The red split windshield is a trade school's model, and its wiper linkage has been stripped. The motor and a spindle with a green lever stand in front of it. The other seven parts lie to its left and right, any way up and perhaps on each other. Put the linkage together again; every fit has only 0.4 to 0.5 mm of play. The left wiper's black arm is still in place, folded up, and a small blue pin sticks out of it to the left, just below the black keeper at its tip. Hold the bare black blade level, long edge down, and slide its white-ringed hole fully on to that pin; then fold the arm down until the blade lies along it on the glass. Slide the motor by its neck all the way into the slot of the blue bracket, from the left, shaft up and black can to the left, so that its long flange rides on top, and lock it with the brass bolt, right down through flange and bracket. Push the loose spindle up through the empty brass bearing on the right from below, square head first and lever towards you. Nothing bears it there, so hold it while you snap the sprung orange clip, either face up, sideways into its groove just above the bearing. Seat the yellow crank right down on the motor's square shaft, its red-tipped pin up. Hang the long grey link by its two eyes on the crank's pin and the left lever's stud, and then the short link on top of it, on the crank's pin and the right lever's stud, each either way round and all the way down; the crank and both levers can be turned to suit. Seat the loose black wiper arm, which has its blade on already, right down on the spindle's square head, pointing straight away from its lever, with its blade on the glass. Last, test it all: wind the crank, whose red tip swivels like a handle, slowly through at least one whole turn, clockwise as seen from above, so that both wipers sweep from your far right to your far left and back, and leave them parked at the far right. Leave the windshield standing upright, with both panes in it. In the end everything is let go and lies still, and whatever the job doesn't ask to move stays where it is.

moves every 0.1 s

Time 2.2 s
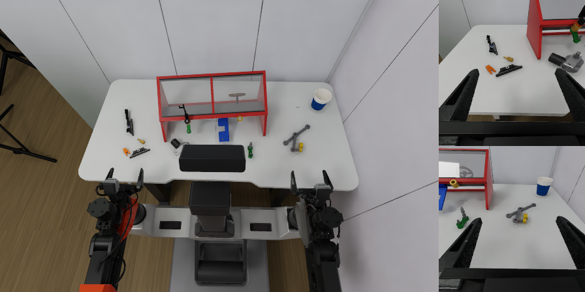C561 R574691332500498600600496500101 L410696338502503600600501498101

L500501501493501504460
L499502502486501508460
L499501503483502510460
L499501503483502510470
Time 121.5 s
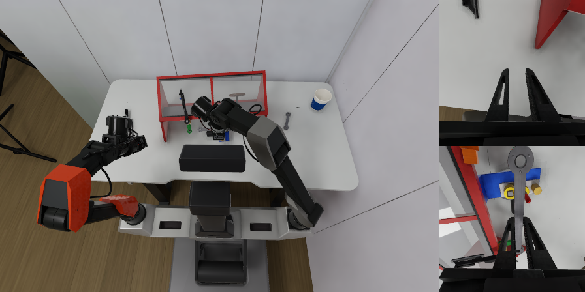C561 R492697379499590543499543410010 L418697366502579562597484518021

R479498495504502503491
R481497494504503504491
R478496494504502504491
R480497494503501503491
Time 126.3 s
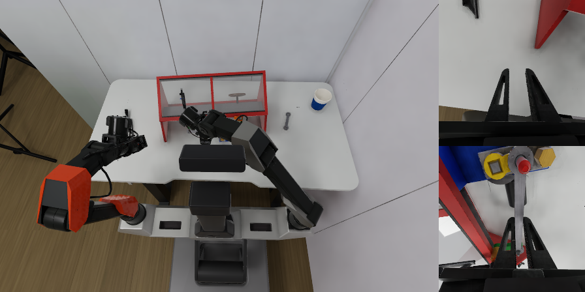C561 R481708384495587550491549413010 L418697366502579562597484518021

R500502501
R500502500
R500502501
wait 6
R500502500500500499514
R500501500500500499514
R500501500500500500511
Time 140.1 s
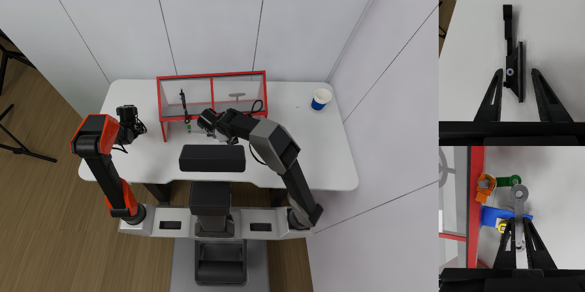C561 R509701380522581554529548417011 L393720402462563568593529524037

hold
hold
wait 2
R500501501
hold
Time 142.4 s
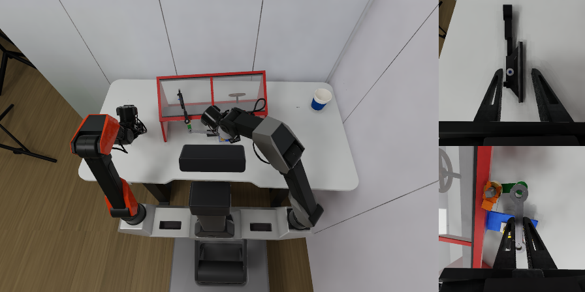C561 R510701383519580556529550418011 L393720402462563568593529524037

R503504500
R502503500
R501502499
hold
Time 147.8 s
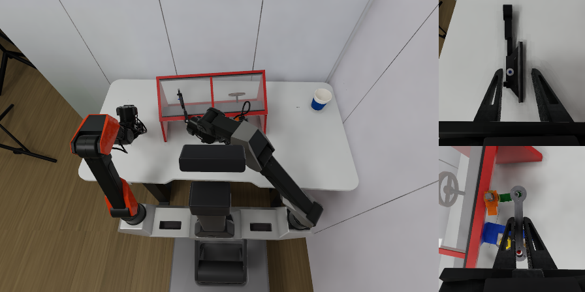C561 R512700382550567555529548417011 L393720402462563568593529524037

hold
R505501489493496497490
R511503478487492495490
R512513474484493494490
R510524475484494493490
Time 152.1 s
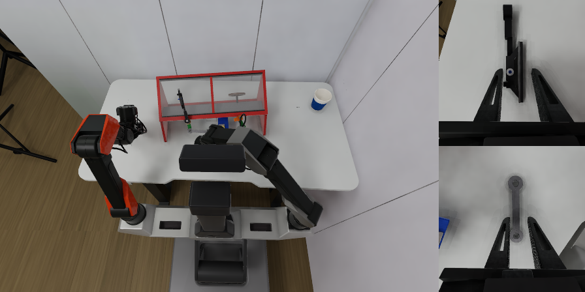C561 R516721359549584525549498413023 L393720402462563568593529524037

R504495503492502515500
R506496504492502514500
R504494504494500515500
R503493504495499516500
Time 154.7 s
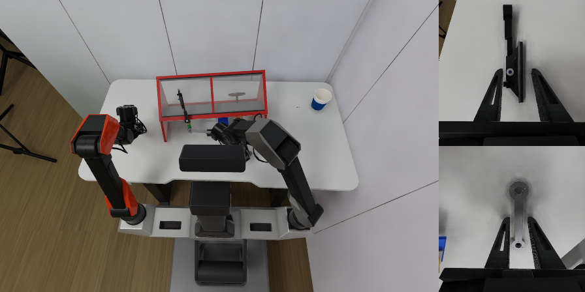C561 R519725361522597513549501413017 L393720402462563568593529524037

R501501500500500501477
R500501500500500501490
R500501500500500500491
R500501500500500500491
R500501500500500500491
R500501500
R500500500
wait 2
R498487501501501500491
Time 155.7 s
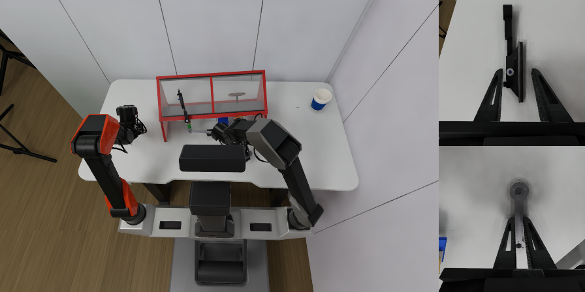C561 R519725361522597513549501413010 L393720402462563568593529524037

R497472502502501501491
R492462508510503502491
R488458514517506503491
R486460515518506504491
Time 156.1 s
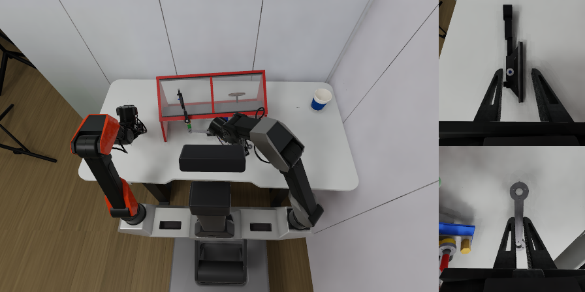C561 R517714366523594525543513411010 L393720402462563568593529524037

R485463515518506504491
R486465519518506505491
R487470519516504505491
R491478514511503504491
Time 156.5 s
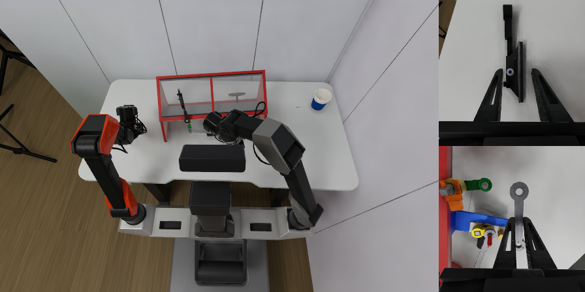C561 R514704373523587543535534413010 L393720402462563568593529524037

R493482512509502503491
R494482513509502503491
R494483512508502503491
R495486510507502503491
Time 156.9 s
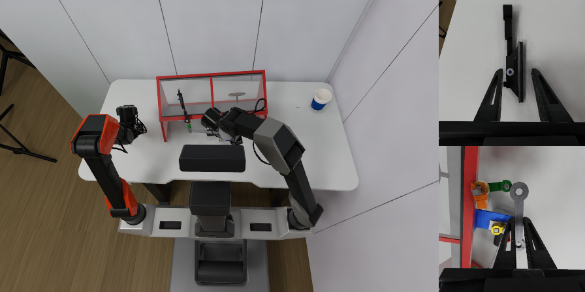C561 R512700378522583551532543416010 L393720402462563568593529524037

R496488508506502502491
R497490506505502502491
R497495504
R498499503
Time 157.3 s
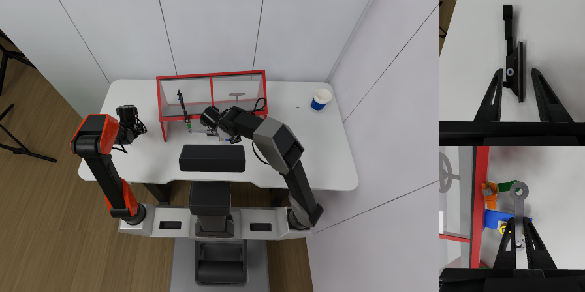C561 R511698380522581555530548417010 L393720402462563568593529524037

R499501503500499500491
R500502503
R501500502
R501498500
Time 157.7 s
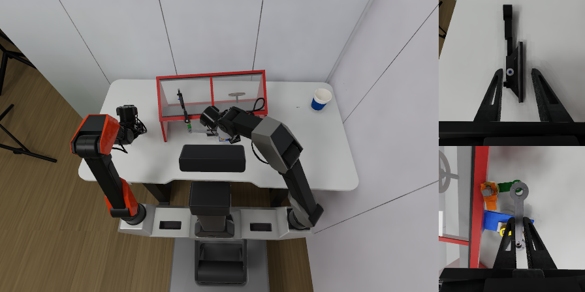C561 R511700382522581555530548417010 L393720402462563568593529524037

R500496499
R500495499
R500495499
R500495499
R500496499
R499496500
R499497500
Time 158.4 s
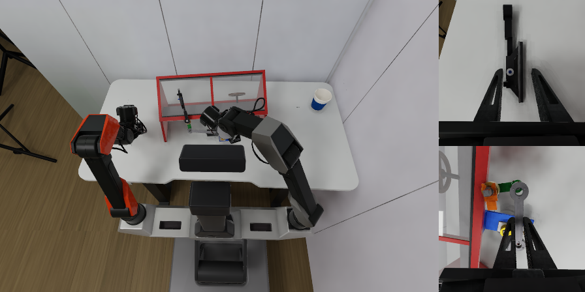C561 R511700382522581555530548418010 L393720402462563568593529524037

R500499500
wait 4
R499502500
R499503500
R499503500
R499504500
R499504501
R499506502
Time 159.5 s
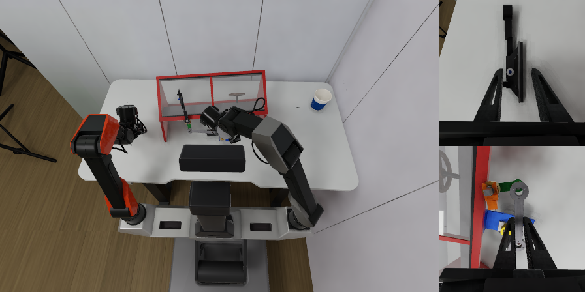C561 R511700382521581555530548418010 L393720402462563568593529524037

R499507503
R499508503
R502506504500501501491
R505505505
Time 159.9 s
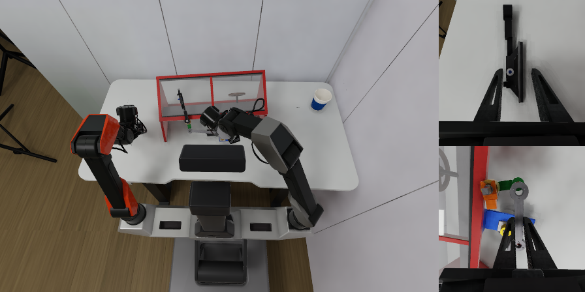C561 R510701382520581555530549418011 L393720402462563568593529524037

R505505505
R504504504
R503505504
R503505504
R503505504
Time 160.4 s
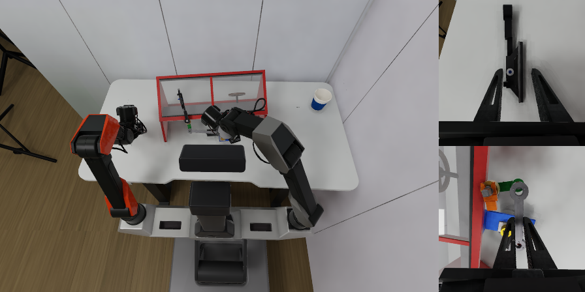C561 R510701382519581555529549418011 L393720402462563568593529524037

R503505504
R503504503
R502503501
R501502500
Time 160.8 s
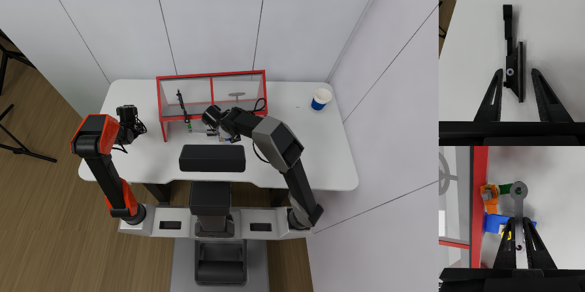C561 R511702383520581555529549418011 L393720402462563568593529524037

hold
hold
R500504501500502499491
R500506502500503497491
R498507503501502497490
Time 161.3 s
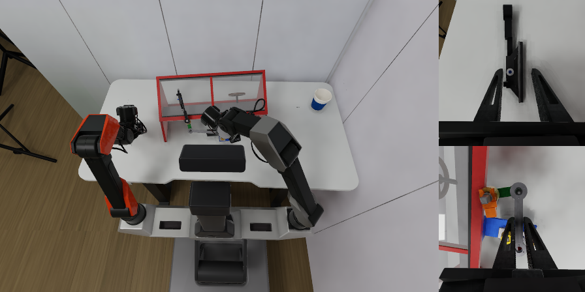C561 R512703384524580555528549417011 L393720402462563568593529524037

R497507503501501498490
R496506502
R497508503
R497511505
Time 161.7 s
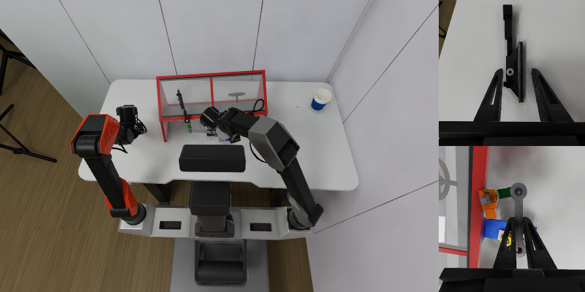C561 R512703384526579556528549418010 L393720402462563568593529524037

R497513506
R497513505
R497512504
R497512503
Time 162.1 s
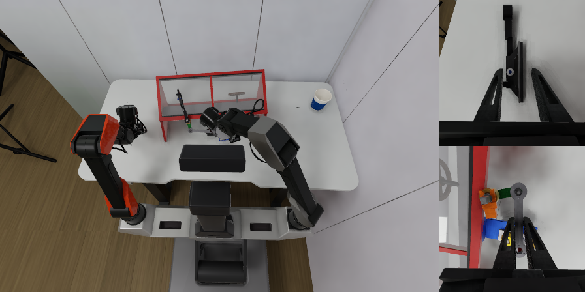C561 R512703385526578557528550418011 L393720402462563568593529524037

R498513503
R497512503
R497512503
R498513503
R498512503
R497512503
R497512503
R498512503
R497513503
R497513503
R498512503
R497506499
R497499496
R497494493
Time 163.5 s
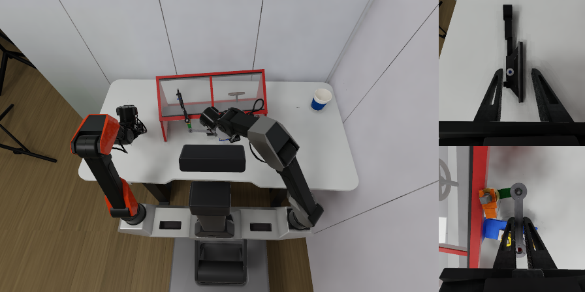C561 R512703385527578557528550418011 L393720402462563568593529524037

R497489491
R497486489499500500491
R498485489500501499491
R495487491502501496491
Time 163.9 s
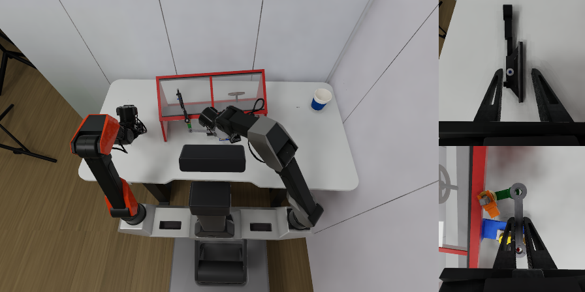C561 R513701383531578554527548416011 L393720402462563568593529524037

R493488495503501495491
R492490496503502494491
R492490496504502494491
R492494498502500497491
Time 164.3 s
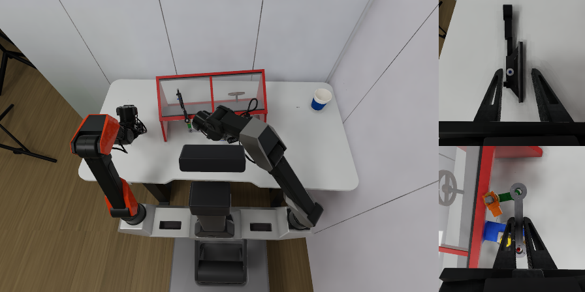C561 R513699382541572555529547417011 L393720402462563568593529524037

R494498499
R496498501
R496498500
R497496500
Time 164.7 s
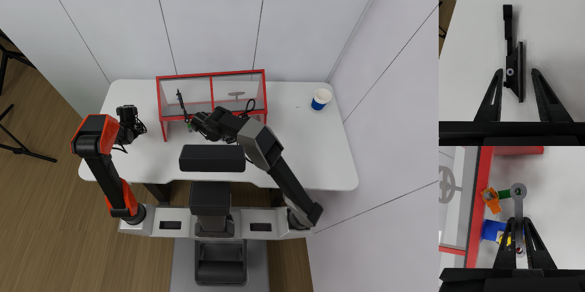C561 R512700383542572555530547417011 L393720402462563568593529524037

R498495499
R497495498
R497495498
R497494498
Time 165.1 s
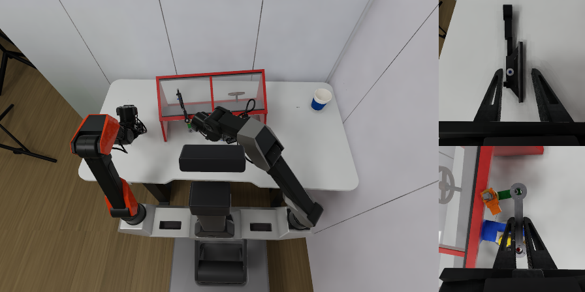C561 R512701383542572555530547417011 L393720402462563568593529524037

R497494498
R497495498
R498496499
R498498499
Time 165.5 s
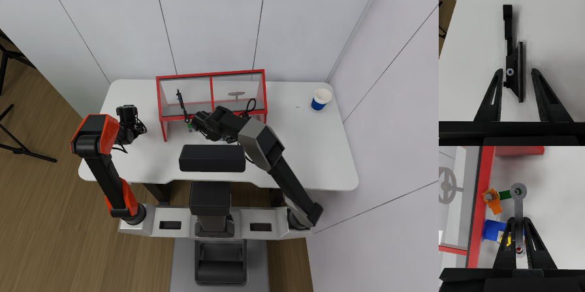C561 R512700383541572556529547417011 L393720402462563568593529524037

hold
hold
hold
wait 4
R499501501
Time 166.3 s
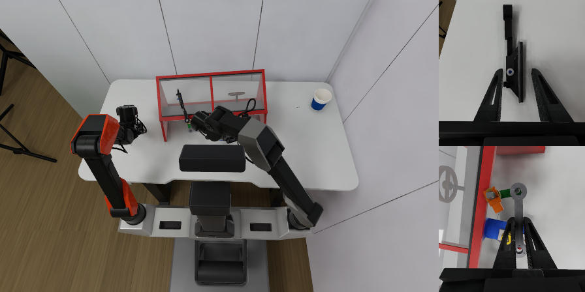C561 R511699383540572556529548417011 L393720402462563568593529524037

R498502501500500501491
R498504502
R500507503
R501506502
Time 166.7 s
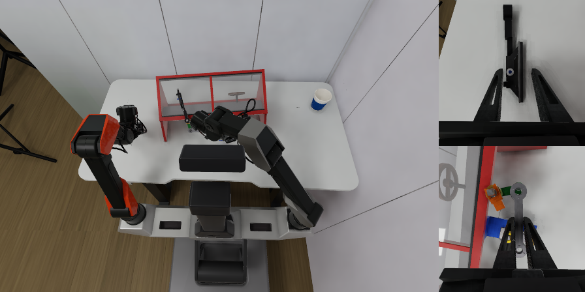C561 R510700383539572557529549418011 L393720402462563568593529524037

R504506503499502500491
R506504504499503501491
R505503504
R504502503
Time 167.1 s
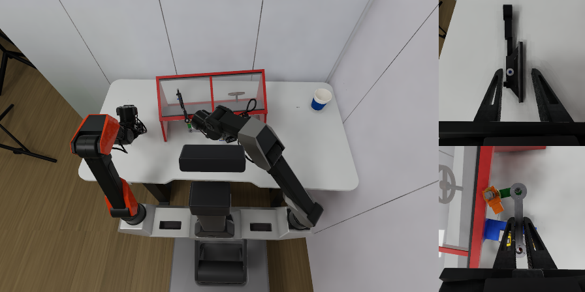C561 R511701384540573555527548417011 L393720402462563568593529524037

R502502501
R502502501
R502502501
R502502501
R502501501
hold
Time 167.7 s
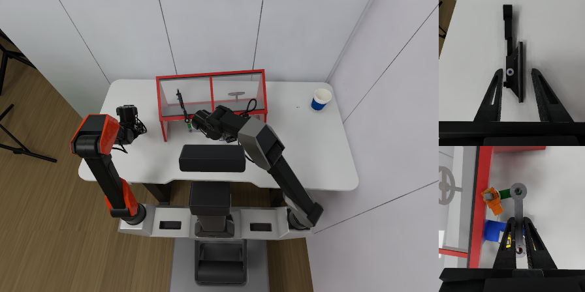C561 R512701384540573555527548417011 L393720402462563568593529524037

hold
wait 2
R500502501
R501504503500500499491
R501505503
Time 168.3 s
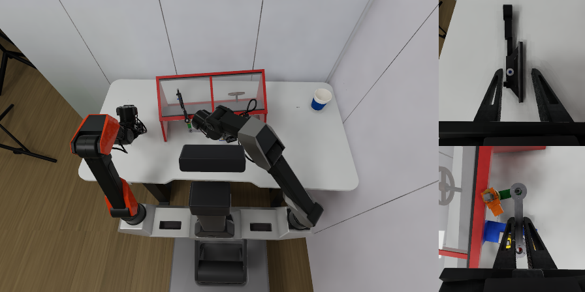C561 R512702384540573555527548417011 L393720402462563568593529524037

R501507504
R500509505
R500510506
R500512506
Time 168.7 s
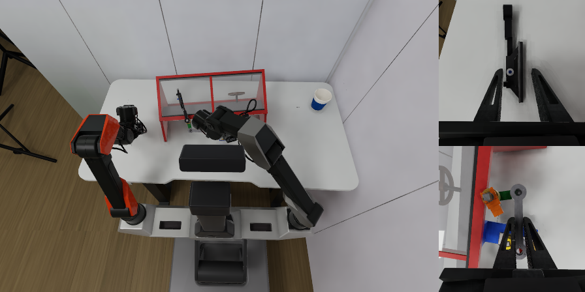C561 R512703385540573555527548417011 L393720402462563568593529524037

R500513507
R500512507
R500511506
R500511506
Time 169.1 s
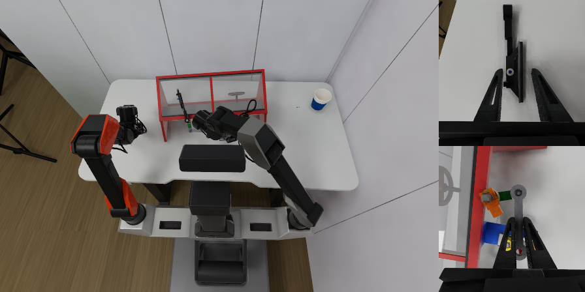C561 R512703385540573556527549417010 L393720402462563568593529524037

R500511506
R499511506
R499511506
R499511506
R500511506
R500511506
R499511506
R499510506
R500511506
R500511506
R499510506
R499505503
R499500501
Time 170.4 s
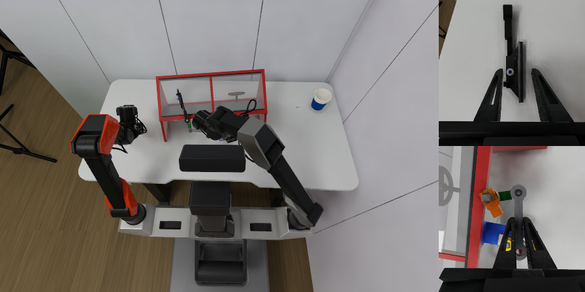C561 R512703385540573556527548417010 L393720402462563568593529524037

R499497498
R500494496
R499490495
R500488494
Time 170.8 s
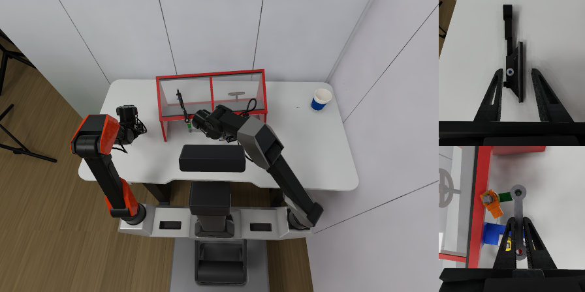C561 R512702385542573554527547416010 L393720402462563568593529524037

R499491495
R498495497
R498497499
R498498499
R498498499
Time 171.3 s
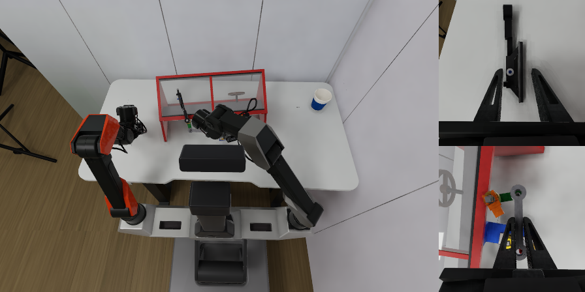C561 R512700384541573554526548416010 L393720402462563568593529524037

R499498499
R499498499
hold
hold
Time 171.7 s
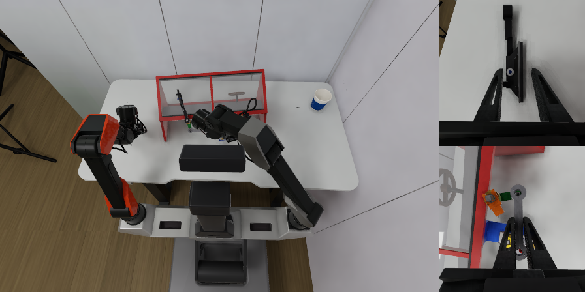C561 R512700384541573555527548416010 L393720402462563568593529524037

hold
hold
R511501490495501499491
R523503480490502496490
R529502476488503495491
